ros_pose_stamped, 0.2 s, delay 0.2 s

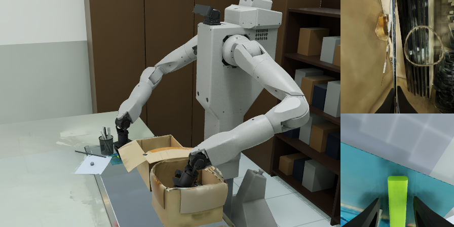R 562 -121 21, 0 0 -100, 93 37 0, 41. L 497 524 101, 41 -6 -91, -90 16 -41, 4. Camera 988 1747 974, -33 -88 -34, -93 36 0
right_pose: {position: {x: 0.5616, y: -0.1214, z: 0.0206}, orientation: {x: 0.560, y: 0.828, z: 0.001, w: 0.001}}
right_gripper: {position: 0.0409}
left_pose: {position: {x: 0.4974, y: 0.5240, z: 0.1008}, orientation: {x: -0.630, y: 0.747, z: -0.160, w: 0.138}}
left_gripper: {position: 0.0036}

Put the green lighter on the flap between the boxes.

right_pose: {position: {x: 0.5608, y: -0.1203, z: 0.0198}, orientation: {x: 0.559, y: 0.829, z: 0.002, w: 0.004}}
right_gripper: {position: 0.0418}
left_pose: {position: {x: 0.4942, y: 0.5241, z: 0.1037}, orientation: {x: -0.631, y: 0.747, z: -0.160, w: 0.138}}
left_gripper: {position: 0.0000}
